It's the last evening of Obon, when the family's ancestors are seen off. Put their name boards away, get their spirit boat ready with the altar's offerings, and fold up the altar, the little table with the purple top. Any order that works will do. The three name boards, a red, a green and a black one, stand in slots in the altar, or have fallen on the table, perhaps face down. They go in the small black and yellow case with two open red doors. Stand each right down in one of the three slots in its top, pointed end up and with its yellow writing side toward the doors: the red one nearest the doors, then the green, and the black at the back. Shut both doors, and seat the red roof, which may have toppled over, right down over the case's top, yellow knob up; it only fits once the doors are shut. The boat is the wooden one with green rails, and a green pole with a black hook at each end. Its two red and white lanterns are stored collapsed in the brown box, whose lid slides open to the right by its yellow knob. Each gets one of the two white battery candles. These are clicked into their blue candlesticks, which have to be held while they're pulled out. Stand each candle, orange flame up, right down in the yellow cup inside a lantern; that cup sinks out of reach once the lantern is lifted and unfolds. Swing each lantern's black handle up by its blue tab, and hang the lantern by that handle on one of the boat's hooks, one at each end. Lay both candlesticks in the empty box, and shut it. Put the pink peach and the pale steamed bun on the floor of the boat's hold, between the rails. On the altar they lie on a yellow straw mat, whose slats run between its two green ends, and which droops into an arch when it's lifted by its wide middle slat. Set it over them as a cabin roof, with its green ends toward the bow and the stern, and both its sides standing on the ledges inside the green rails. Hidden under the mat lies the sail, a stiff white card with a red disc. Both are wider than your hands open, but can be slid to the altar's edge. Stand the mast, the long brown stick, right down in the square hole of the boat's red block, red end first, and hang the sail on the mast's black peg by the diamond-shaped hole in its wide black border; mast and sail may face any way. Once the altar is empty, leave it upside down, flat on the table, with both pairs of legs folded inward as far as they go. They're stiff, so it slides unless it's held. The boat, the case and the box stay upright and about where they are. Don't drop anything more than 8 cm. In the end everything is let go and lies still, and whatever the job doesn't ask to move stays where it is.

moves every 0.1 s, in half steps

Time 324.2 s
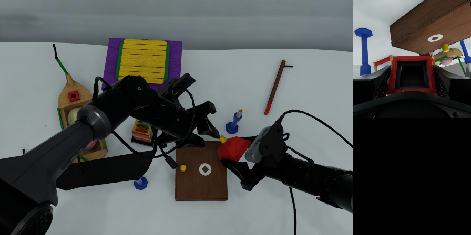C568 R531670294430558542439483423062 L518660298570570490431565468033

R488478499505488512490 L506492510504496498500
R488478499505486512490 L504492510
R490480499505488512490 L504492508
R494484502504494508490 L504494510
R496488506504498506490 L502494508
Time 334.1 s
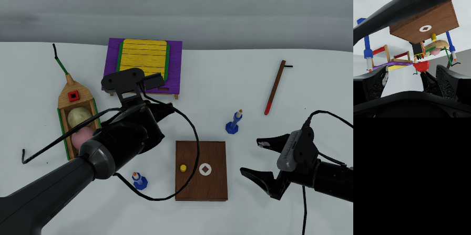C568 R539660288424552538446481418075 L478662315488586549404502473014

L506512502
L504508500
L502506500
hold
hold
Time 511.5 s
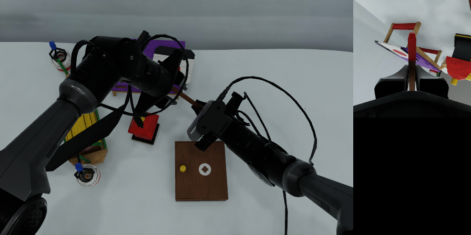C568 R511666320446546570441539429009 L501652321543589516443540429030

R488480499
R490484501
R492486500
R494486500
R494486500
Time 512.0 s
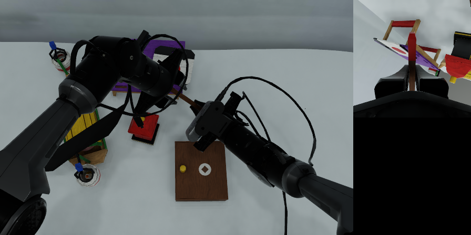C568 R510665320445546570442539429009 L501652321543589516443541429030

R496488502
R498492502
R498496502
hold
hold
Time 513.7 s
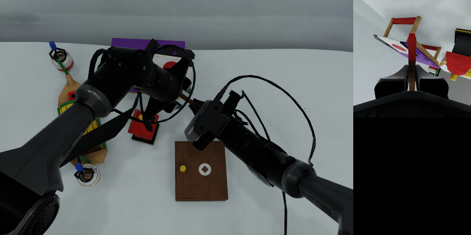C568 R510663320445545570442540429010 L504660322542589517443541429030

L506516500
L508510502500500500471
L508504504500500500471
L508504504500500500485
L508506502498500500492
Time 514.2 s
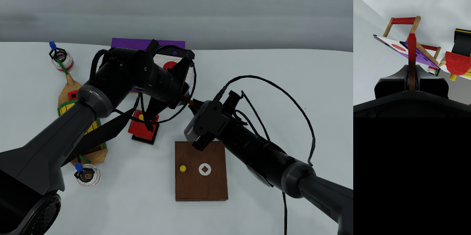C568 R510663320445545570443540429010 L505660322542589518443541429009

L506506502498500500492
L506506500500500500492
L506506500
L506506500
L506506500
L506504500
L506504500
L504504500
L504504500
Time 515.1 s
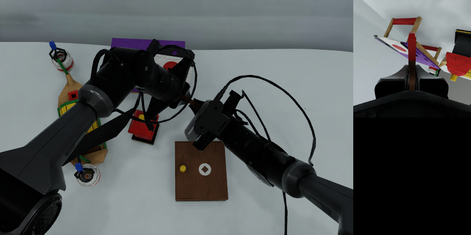C568 R510663320445545570442540429009 L505660322542589518443541429009

L502504500
L502504500
hold
R498498500500500502516
R498498500500500502516
R498498500502498502512
L494496500
L492492502
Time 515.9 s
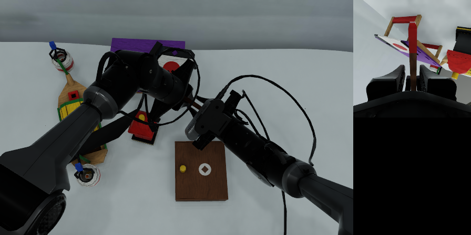C568 R510663320444544571441539429023 L507662322542589517443541429010

R502504498 L492492502
R502504498 L492492502
R502504498 L494492500
R502504498 L496494500
R502504498 L498494498
L498494498
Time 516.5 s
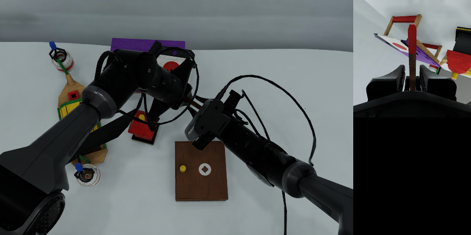C568 R510663320444544570442540429023 L506661322542589518443541429010

L500496498
hold
hold
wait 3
R515494487
R531490476498502502500
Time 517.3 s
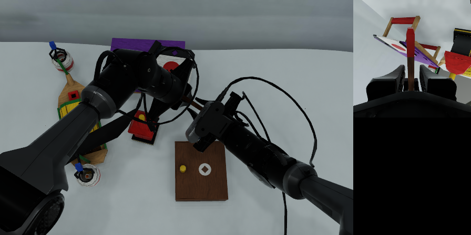C568 R511663318444545570442540428023 L506661322542589517443541429010

R538480466
R538470464
R523472479502500502500 L472494509504502508491
R508480494 L443486519511504513491
R500488504 L435484523513506515491
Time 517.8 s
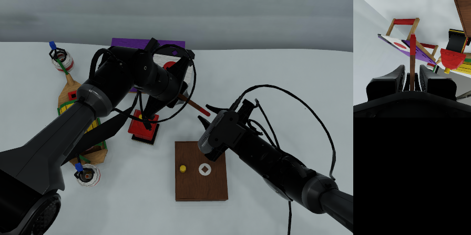C568 R515660313444545570443540428023 L504660323541589518442541430010

R500492504 L423482524515508519491
R500492504 L419486520513510521491
R500492504 L413488516513510523491
R500492504 L434494511511510519491
R500492504 L432492511511510519491
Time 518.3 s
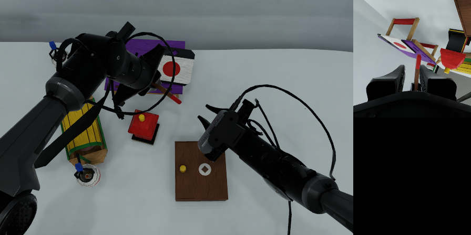C568 R515660313444544570443540428023 L487654329530591527434541437010

R500494504 L426492512513510521491
R500494504 L417488514515512525491
R502496504 L434492511511508521491
L431492514511510521491
L422494510511510523491
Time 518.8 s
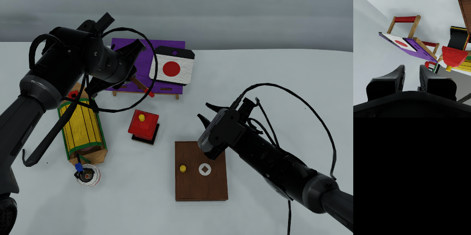C568 R515659313443543570442540429023 L473651332520592533425536445010

L412494508511514527491
L432496507509510522491
L430498512509512524491
L424498512511512525491
L415498512513514529491
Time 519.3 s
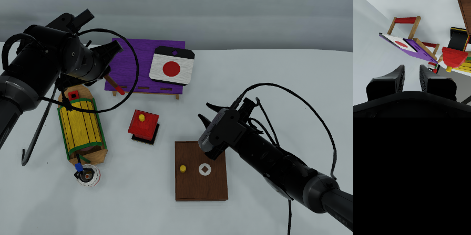C568 R516659314444544570442540429023 L458649333508592538416526453010

L436500509511510521491
L435504513511512521491
L429508518511514525491
L423510520513516529491
L419522522513516529491
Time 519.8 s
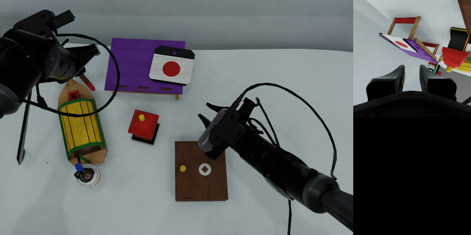C568 R516659314444544570442540429023 L445649336497590543410517460010

L425530522511514527491
L437534521509514526491
L451532516507512522491
L471538511505510514491
L486546505500508508491
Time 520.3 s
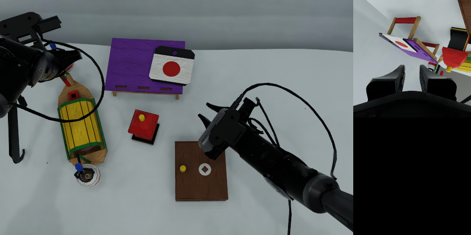C568 R516659314444544570442540429023 L431653339487586550406505467010

L494548502498506506491
L498544500498504504491
L498540500
L498536500
L498536500498502502491
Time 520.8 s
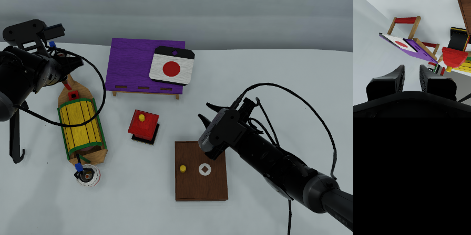C568 R516659314444544570442540429023 L431658339486586550405503469010

L498536498
L498532498
L500528498
L502522500
L500520500
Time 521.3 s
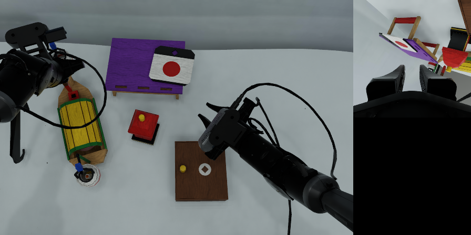C568 R516659314444544570442540429023 L431660339486586550405502469010

L500520498
L502520500
L502516498
L500510498
L500504500
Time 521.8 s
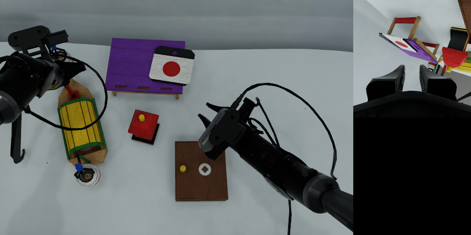C568 R516659314444544570442540429023 L431662339486586549405502469010

hold
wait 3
L500506498
L502512498500502502491
L502512498
L500514496
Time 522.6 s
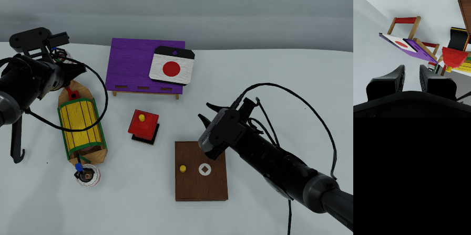C568 R516659314444544570442540429023 L430663339486586549405501470010

L500516498
L500514498
L500516498
L500518498
L500516498
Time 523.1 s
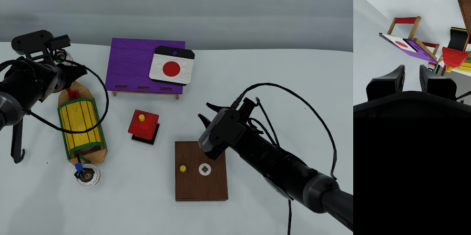C568 R516659314444544570442540429023 L430665339486586550405501470010

L500514498
L500514498
L502514496
L502514496
L502514496
L500514496
L500514496
L500514496
L502514496
L502514496
L508508498
L514502497496502498491
L514502497
L514502499
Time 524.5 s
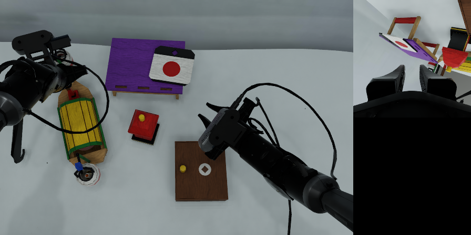C568 R516659314444544570442540429023 L430665339486585550405501470010

L512506499
L510510499498502500491
L508510500
L504508500
L500506500500500500491
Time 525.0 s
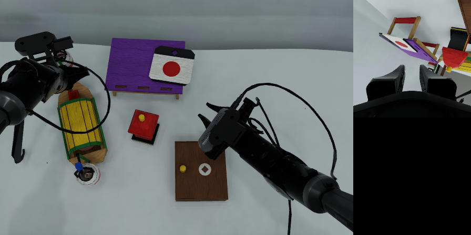C568 R516659314444544570442540429023 L431667339486586549404501471010

L500504500
hold
hold
hold
L500508500
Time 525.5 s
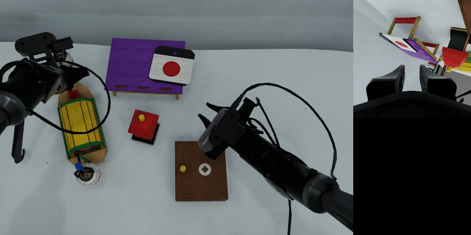C568 R516659314444544570442540429023 L431667339486586549404501470010

L500514500
L500514500
L500516500
L498516500
L498512500
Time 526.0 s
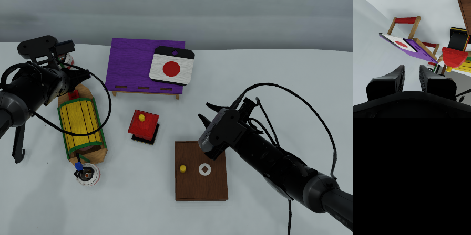C568 R516659314444544570442540429023 L431670339486586549404501471010

L498514500
L498516500
L500514500
L500514500
L498516500
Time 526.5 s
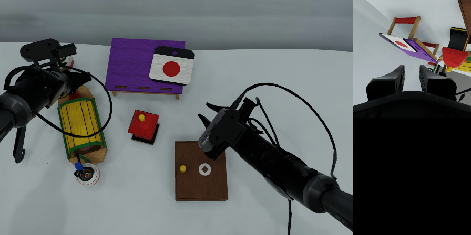C568 R516659314444544570442540429023 L431673339486586549404501471010

L498514500
L500508500
hold
hold
hold
L498500500500498500514
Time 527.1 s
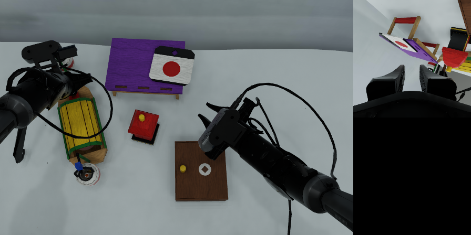C568 R516659314444544570442540429023 L431674339486586549404501471010

L498500500500498500513
L500500500500500500510
hold
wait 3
R499504512494510500500 L507480490
R497510526488520501500 L517458477500498498500
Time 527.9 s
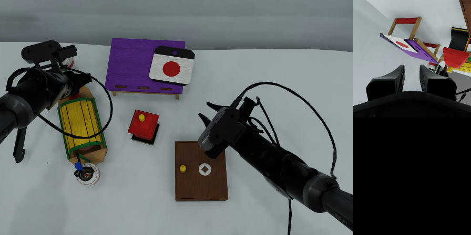C568 R516659315445545571440539430023 L431674339486586549404501470021

R500516540478530505500 L518444469
R500524544472534507500 L518436467
R502530542466536508500 L511460477
R504532538464536510500 L499486488498502502500
R504532534463534512500 L498500492
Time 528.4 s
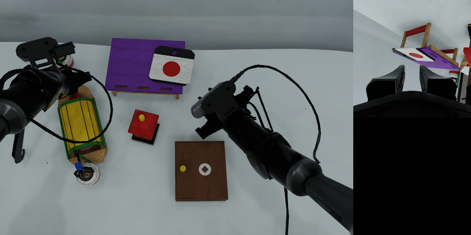C568 R516660324459554574425526440023 L433666336486585550404502470021

R504530532463532514500 L498500494
R506530530461530516500 L500498494
R505530528461528518500 L500498496
R505530526459524522500 L500498496
R507530526459522524500 L500498496
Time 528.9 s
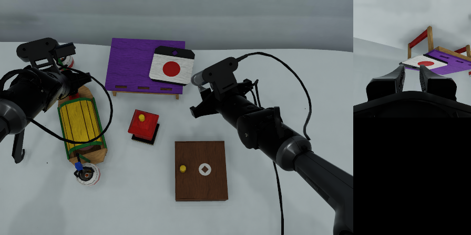C568 R517663331467567567412503453023 L433666335486585550404501471021

R505530524459518530500 L498498496
R503528522462514532500 L500498496
R501528520464510534500 L500498496
R501526518464508536500
R501526518468506536500
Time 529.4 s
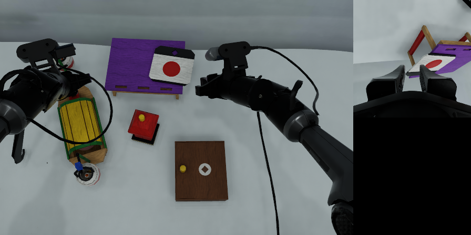C568 R519667338457574552410470469023 L432667335485586549404500471021

R499524516468504540500 L500496500
R497522516470502542500 L500496500
R495520514472500543500
R495516512474500543500
R493514510476500545500
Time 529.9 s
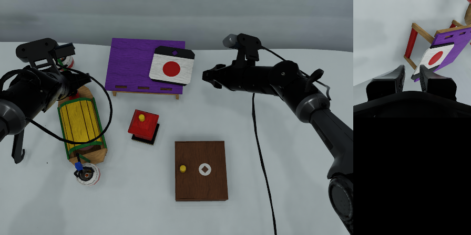C568 R520670343441569543420444480023 L433666335486586549404501471021

R493512510478500547500
R490510508478498547500
R492508508480498547500
R492508508480500549500
R492506508480500549500
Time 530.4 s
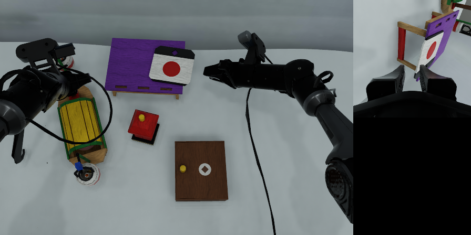C568 R521672347422551536443418493023 L433666335486586549404500471021

R494504508480502549500
R492500508480502549500
R490498508480504549500
R482498507484502537500
R476500503489500525500
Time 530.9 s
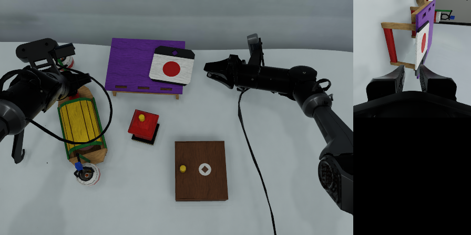C568 R521674350412532535468405506023 L433666335486586549404501471021

R474498501495498514500
R474498499499498510500
R472500499498496508500
R468502498496496508500
R470502498496496508500
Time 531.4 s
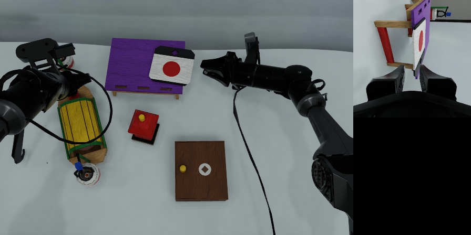C568 R518674352411529535472404508023 L433666335486586549404501471021

R476502493496496506500
R482502493498496506500
R486502493
R488500493
R488500491
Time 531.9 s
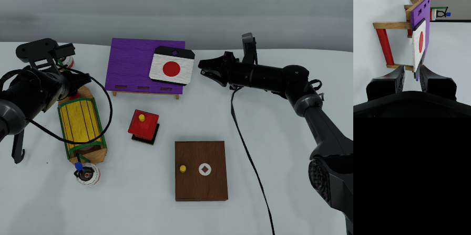C568 R517675353411528535473404509023 L433666335486586549404501471021

R488498491
R490500493
R492502492
R496504496
hold
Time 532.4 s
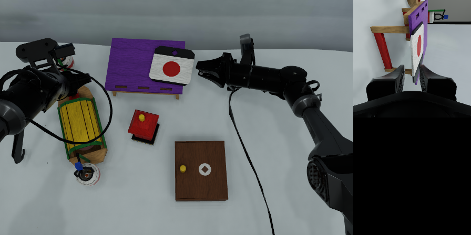C568 R515674351409527533475404509023 L433666335486586549404501471021

hold
hold
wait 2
R488502503
R480506505502500498500
R474510505
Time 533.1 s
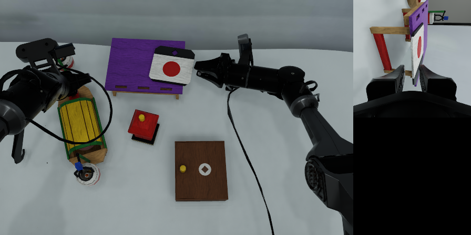C568 R514675352409526532475403507023 L433666335486586549404501471021

R474510507
R481512511
R485510513
R489512513498504496500
R491510510498504494500
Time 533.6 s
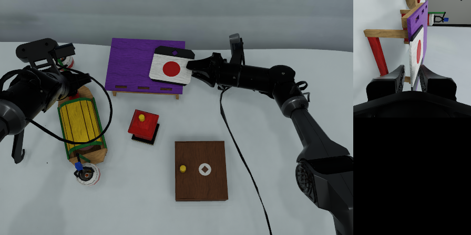C568 R509676353409526532475403507023 L433666335486586549404501471021

R494510508
R498506508
R500504508498504498477
R502502508498504500477
R502504506498504500489
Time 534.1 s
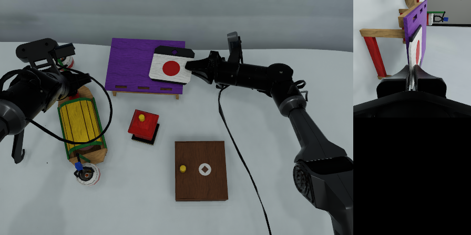C568 R508674353409525532476403507006 L433666335486586549404501471021

R504510506498504498495
R504514504
R504516504
R504516504
R504514504
R504512502
R502512502
R504512502
R502510502
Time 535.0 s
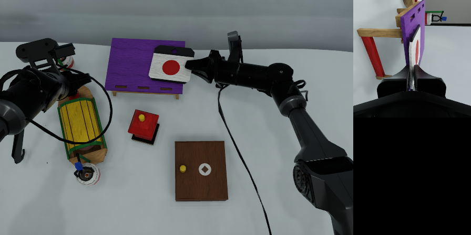C568 R508674353409525533476403507005 L433666335486586549404501471021

R502510502
R502510502
R502510502
R502510500
R504478500 L522494493498496494500
R504448498500500496496 L543488486495492488500
R504428498 L557484481495490486500
R510414497506498496496 L573476478495488482500
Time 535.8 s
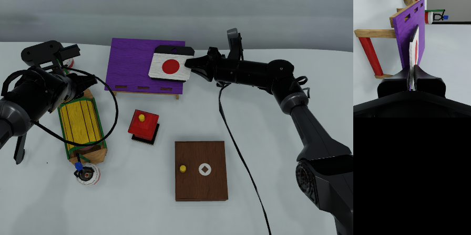C568 R508672353410529533473404510005 L437666332487588546405503468021

R520406501508498498496 L581470478495486480500
R526404501510498497497 L587466476495484478500
R522418501510496499498 L563474485497488484500
R524414497516494495498 L563474483495490482500
R528412491521490489498 L567472479495488480500
